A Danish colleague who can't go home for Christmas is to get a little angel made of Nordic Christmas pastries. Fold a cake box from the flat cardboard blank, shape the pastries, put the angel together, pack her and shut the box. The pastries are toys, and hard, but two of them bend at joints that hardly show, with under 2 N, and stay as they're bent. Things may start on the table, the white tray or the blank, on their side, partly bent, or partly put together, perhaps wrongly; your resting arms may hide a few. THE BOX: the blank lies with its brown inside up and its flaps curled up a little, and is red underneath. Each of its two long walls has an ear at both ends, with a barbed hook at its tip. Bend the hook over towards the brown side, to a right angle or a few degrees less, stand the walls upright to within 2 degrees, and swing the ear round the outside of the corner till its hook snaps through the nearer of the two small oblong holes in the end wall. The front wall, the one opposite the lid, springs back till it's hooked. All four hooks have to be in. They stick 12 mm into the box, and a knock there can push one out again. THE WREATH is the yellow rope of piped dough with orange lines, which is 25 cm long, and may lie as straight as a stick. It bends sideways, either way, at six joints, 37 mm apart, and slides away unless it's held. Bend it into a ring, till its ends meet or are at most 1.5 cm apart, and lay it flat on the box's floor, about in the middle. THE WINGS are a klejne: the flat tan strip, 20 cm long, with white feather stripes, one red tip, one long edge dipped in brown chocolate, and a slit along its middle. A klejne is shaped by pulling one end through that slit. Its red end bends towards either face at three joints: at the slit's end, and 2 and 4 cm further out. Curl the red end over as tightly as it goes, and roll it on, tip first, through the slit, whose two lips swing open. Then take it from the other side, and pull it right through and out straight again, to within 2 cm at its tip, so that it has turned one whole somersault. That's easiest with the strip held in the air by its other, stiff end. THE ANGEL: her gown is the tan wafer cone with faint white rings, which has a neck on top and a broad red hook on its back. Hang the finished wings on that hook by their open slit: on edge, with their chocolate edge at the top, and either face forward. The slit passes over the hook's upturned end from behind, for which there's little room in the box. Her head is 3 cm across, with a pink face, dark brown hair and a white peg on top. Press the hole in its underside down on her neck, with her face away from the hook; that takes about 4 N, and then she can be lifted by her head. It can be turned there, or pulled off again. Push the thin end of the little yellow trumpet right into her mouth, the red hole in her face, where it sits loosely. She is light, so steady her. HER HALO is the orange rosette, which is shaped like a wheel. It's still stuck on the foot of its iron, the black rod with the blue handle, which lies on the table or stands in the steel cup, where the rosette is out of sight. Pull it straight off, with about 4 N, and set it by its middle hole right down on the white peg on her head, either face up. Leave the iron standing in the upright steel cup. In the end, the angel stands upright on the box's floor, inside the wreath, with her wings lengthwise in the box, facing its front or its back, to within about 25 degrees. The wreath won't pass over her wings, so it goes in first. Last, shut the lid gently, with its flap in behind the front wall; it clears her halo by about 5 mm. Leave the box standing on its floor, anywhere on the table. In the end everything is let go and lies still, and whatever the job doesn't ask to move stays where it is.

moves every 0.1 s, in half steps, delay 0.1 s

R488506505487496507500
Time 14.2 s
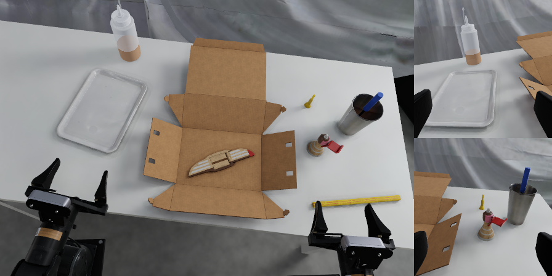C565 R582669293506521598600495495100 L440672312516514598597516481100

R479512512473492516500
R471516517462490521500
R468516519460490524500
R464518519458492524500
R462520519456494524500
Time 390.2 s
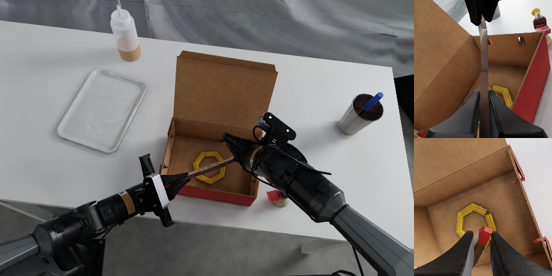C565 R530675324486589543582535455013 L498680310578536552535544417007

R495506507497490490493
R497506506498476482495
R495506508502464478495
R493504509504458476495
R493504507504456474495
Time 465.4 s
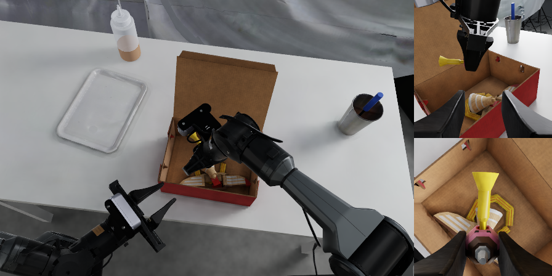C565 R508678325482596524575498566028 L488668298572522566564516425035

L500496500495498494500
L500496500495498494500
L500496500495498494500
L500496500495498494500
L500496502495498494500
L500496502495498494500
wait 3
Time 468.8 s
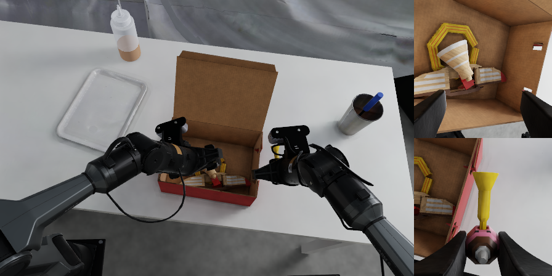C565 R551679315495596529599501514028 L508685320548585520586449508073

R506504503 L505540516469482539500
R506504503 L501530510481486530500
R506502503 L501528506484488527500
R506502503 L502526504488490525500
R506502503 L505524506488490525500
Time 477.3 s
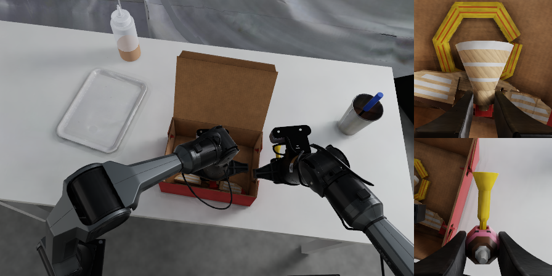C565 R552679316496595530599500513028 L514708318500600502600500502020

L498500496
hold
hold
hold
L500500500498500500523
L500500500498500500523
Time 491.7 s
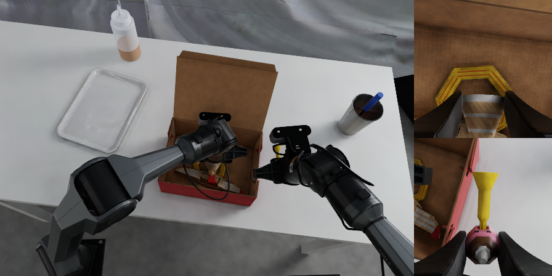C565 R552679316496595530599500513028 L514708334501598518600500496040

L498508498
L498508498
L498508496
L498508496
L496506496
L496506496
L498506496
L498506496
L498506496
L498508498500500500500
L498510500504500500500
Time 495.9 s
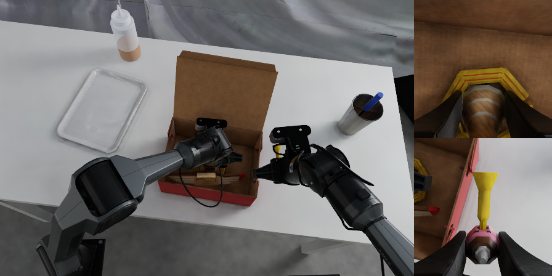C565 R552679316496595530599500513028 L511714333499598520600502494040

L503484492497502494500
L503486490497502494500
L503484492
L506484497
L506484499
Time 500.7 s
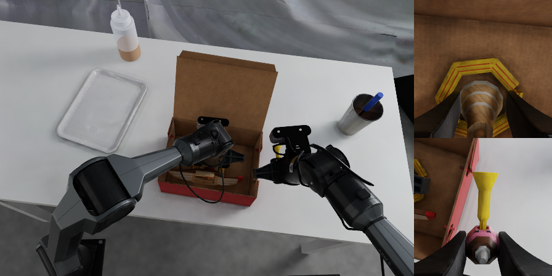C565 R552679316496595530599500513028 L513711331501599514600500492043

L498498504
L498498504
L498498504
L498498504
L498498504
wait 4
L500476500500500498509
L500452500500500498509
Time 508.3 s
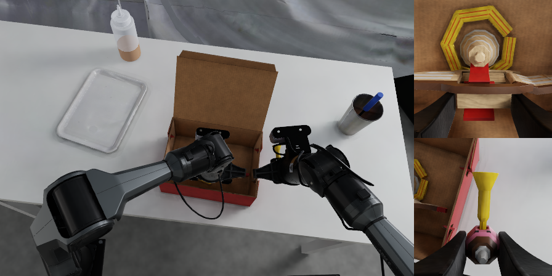C565 R552679316496595530599500513028 L512702318502599510599499490053

hold
L500500498500500500504
L500500496
L499500492500500500509
L499500490500500500507
L497476490
L497454492
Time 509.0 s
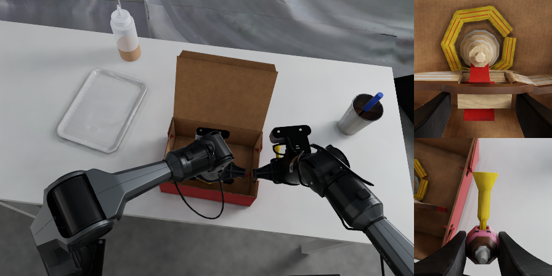C565 R552679316496595530599500513028 L512702318502599510599500490062

L490440495506506495500
L484436497511514491500
L466448501519526486500
L450462506525532486500
L445470513529538485500
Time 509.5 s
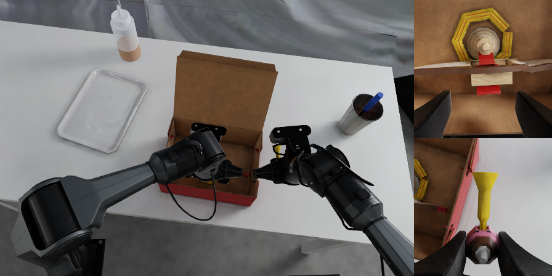C565 R552679316496595530599500513028 L508692316506599514598496482062

L449470517531540483500
R472508506496502500490 L449468517531540483500
R445516513494506501490 L449466517532540481500
R421522519492510501490 L449466515532542481505
R415524520492512501490 L451466512530542481505
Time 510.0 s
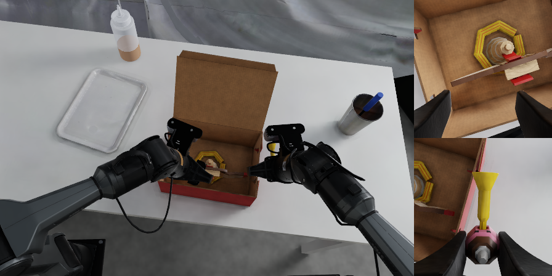C565 R547680317496596528599501511028 L495686319522594528589493455063

R417524517490512499490 L455466510530542481500
R419524517490512499490 L455466510530540481500
R419524517490512499490 L455464510530540481500
R419524517490512499490 L453464510530540481500
R419524515490512497490 L455464510530540481500
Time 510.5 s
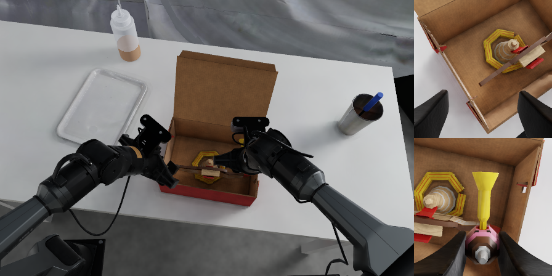C565 R530685322497597524600502503028 L484680321541584535572493431067

R427522513490512497490 L459468508529536483500
R444518507492510497490 L470476503521528486500
R456516504494508499490 L482484498513520491500
R462516503494506499490 L488490495509514493500
R466514503494506499490 L492494495507510493500
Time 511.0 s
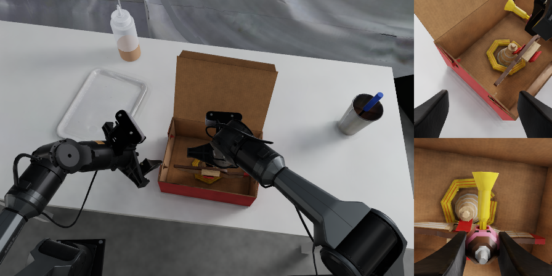C565 R516689325498598520600502497028 L476674323556574537556499417067

R470514501494504499490 L493494495506508495500
R476510498494504499490 L495496494504506496500
R484514495 L497498494
R489518493 L501498494
R493520493 L501500494
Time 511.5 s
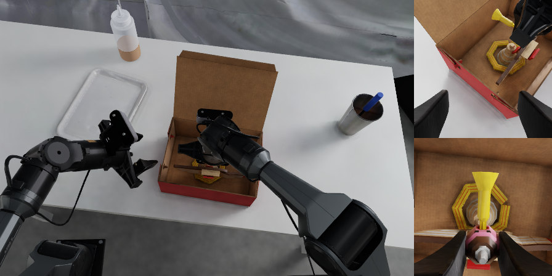C565 R512690327499598519600502495028 L475674323559572537552501415067

R495522492 L502500496
R495522494 L502500496
R495518494 L504500496
R495514494 L504500496
R495510494 L503500494
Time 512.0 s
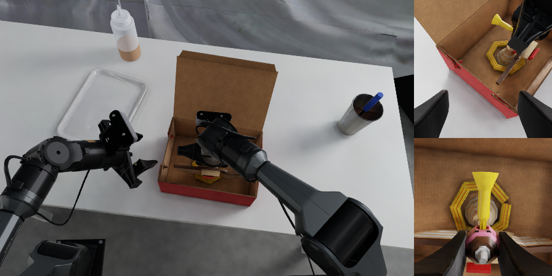C565 R512693326500598518600501494028 L475673323559572537552501415067

R495508494 L504500496
R497508494 L504500496
R497508494 L504500496
R497508494 L504500496
R495508494 L504500496
R495508494 L502500496
R496506496
R498506496
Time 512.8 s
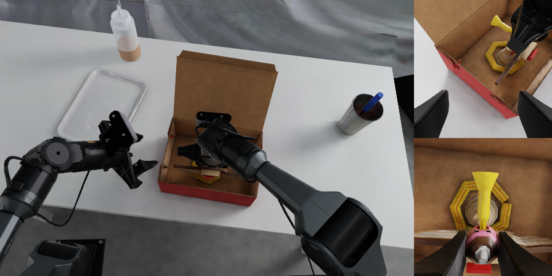C565 R512693326500598518600501494028 L475673323559572537552501415067

R498506496
R498506496
R498506496
R498506496
R498504496
R498502498
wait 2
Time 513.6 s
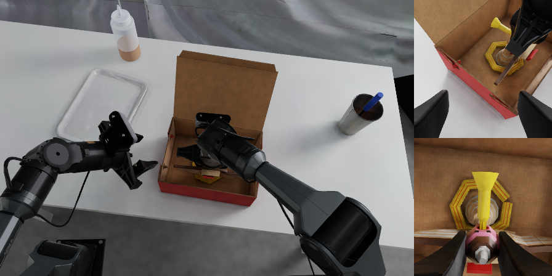C565 R512694326500599517600501494028 L475673323560571537552500415067

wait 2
R499504506500502500490
R501508512502504500490
R499508514
R499506514
R500508518504502502490
R501504516
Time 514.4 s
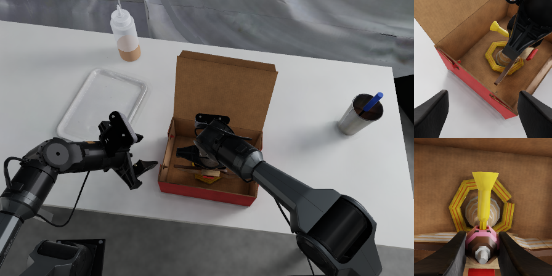C565 R511696326500599516600501493028 L475673323560571537552500415067

R501508514
R503514512
R505512510
R509508507
R509504507
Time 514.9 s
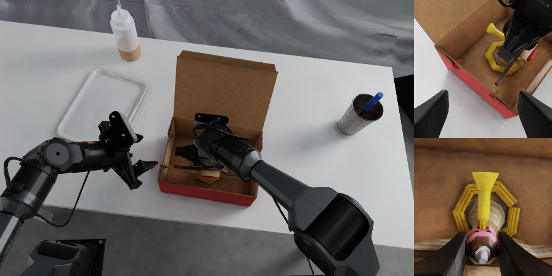C565 R510698327499598518600502493028 L475673323560571537552500415067

R509502507
R509500507
R509500507
R509500507
R509500507
R509500507
R508500505
R504500504
hold
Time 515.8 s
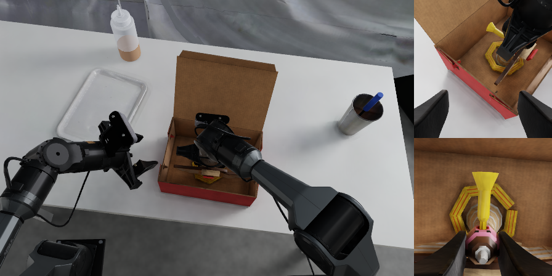C565 R511698328500598518600501492028 L475673323560571537552500415067

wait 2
R502500500
R502502500
R502504500
R502504502
R502506502
R502510502
R502512500
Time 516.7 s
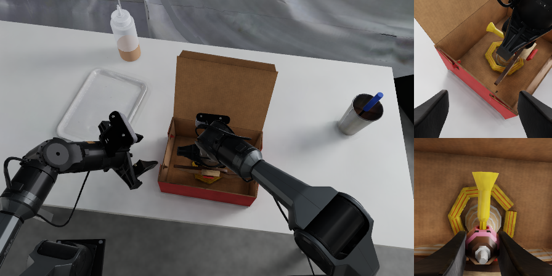C565 R511699328500598518600502492028 L475673323560571537552500415067

R502514500
R502514500
R500514500
R500514500
R500518500
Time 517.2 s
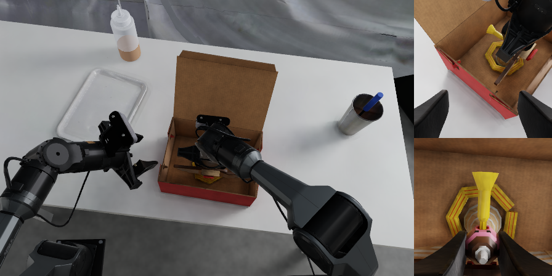C565 R511700328500598518600502492028 L475673323560571537552500415067

R500516500
R500516500
R500514500
R500512500
R500512500
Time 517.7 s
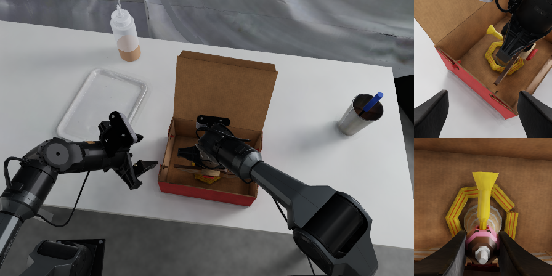C565 R511701328500598519600502492028 L475673323560571537552500415067

R500512500
R500512500
R500512500
R500512500
R500510500
R500510500
R500510500
R500510500
R500510500
R500514500
R500520500
R500520500
R500518500
R500518500
R500518500
R500518500
R500518500
R500518500
R500518500
R500518500
R500518500
R500518500
R500518500
R500518500
R500512500
R500506500
R500500500
R500496500
R500490500
R502484500
R502484500
R502486498
R502486498
R502486500
R502486498
R502486500
R502486498
R502486498
R502486498
R502486500
R502486500
R500486500
R500486500
R500484500
R500484498
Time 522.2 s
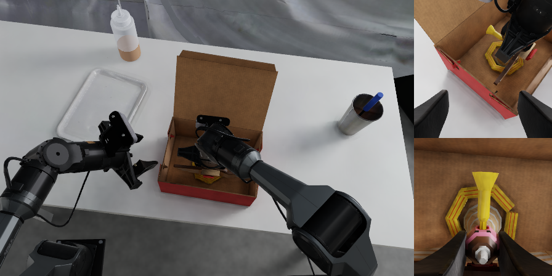C565 R511701328500598518600501492028 L475673323560571537552500415067

R500482498
R500480500
R500480500
R500480500
R500480500
R500480500
R500480500
R498480500
R500480500
R498482498
R498484498
R498484498
R498484498
R498484498
R498484500
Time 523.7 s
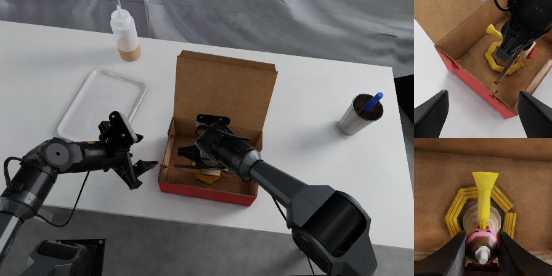C565 R512701328501598518600501492028 L475673323560571537552500415067

R496484500
R496484500
R498486500
R498486498
R498486498
R498490500
R498492500
R498494502
R498498502
R498500502
R498502502
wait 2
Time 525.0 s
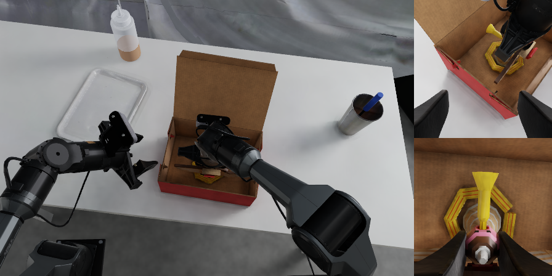C565 R512701329501598518600500492028 L475673323560571537552500415067

hold
hold
hold
hold
hold
hold
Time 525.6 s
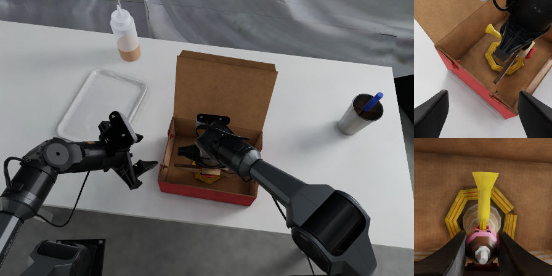C565 R512701329500598518600501492028 L475673323560571537552500415067

hold
R500500500
R500502500
R500504500
R500504498
R500504498500502498523
R502504498500502498523
R502504498500502498519
hold
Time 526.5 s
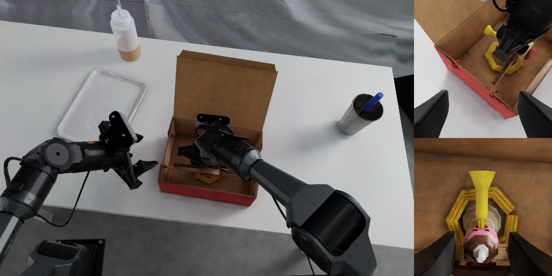C565 R511701329500598518600502492048 L475673323560571537552500415067

hold
hold
hold
hold
hold
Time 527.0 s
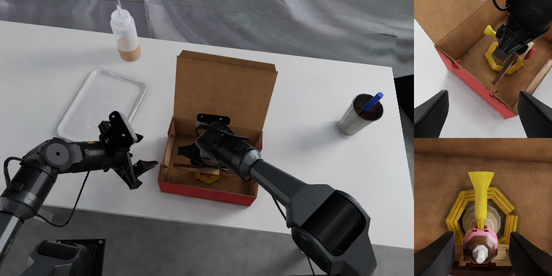C565 R512701329500598519600502491049 L475673323560571537552500415067

R500476498
R502450498
R506428499
R510416499502498504500
R533426507509498511500
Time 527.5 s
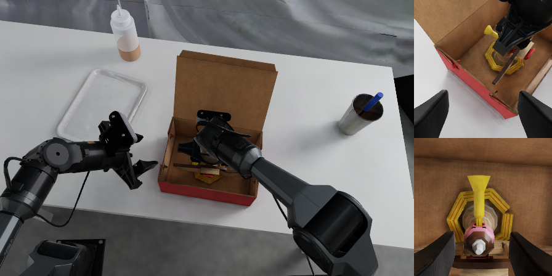C565 R512696330502598519600500491049 L475673323560571537552500415067

R558442515516498517500
R574458522520500520500
R577466527526500520500
R577466529528500522500
R573466528530500519500
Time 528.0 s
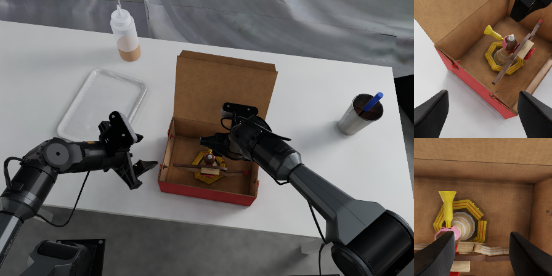C565 R525687332493596528599510491049 L475673323560571537552500415067

R575466530532502517500
R575466530535504515500
R571468528533504515500
R573468530535504511500
R577466529537506509500
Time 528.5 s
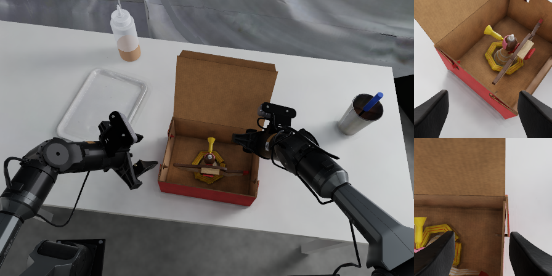C565 R541684336486588546597521491049 L475673323560571537552500415067

R571468528535506507500
R575468528537508505500
R579466529538508501500
R575468528536508499500
R577466527536508497500
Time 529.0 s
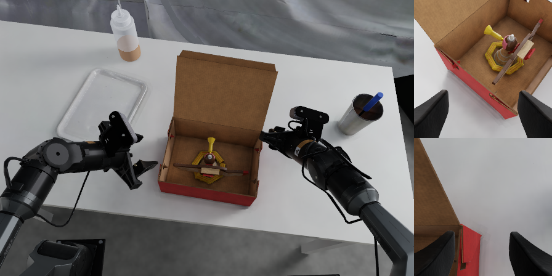C565 R558681341487574566596526489049 L475673323560571537552500415067

R581466527538510495500
R577468525536510493500
R581468525535512489500
R583468525535514489500
R580468523533514487500
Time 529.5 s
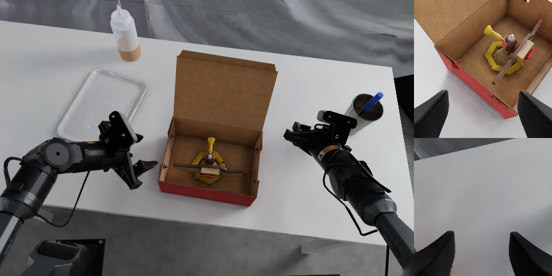C565 R572678345493562578596525488049 L475673323560571537552500415067

R584468523533516483500
R588472524533518483500
R584478521529516483500
R588482520526516482500
R590482520526518480500
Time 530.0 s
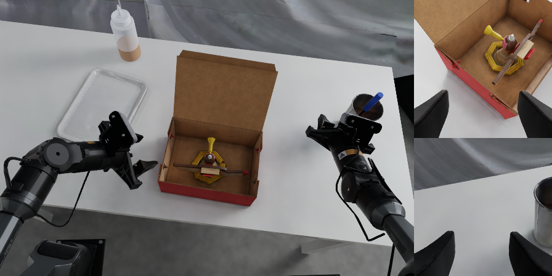C565 R590674349509544589597518482049 L475673323560571537552500415067

R584484519524516478500
R580484517522516478500
R576486515520514480500
R569486512519514482500
R559486511517512482500
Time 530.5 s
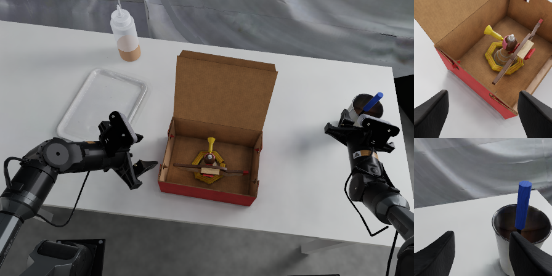C565 R603674352521532592596510475049 L475673323560571537552500415067

R539486509511508487500
R533486507511508489500
R533484507509508489500
R535482507511508489500
R535482507509508491500
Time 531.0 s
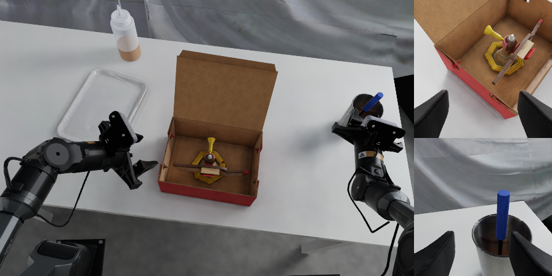C565 R609674353526526593596504472049 L475673323560571537552500415067

R533482507509508491500
R531484507509506491500
R531484505509506491500
R527484506509506493500
R518484504507504493500
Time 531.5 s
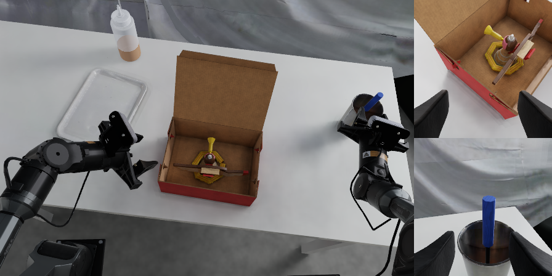C565 R614673354530522593595502469049 L475673323560571537552500415067

R512484505505504493500
R510484503505502493500
R510484503506502495500
R508486503506502495500
R510486503504504498500
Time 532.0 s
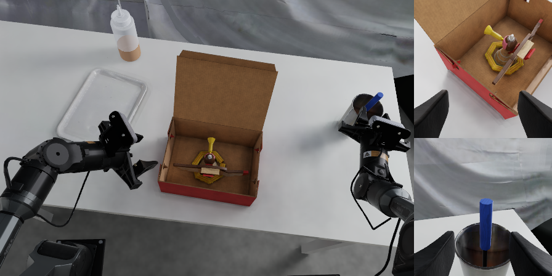C565 R614673354530521593595501469049 L475673323560571537552500415067

R510486503
R510488503
R508488501
R508488501
R508488501
R508490501
R508488501
R508488501
R506490503
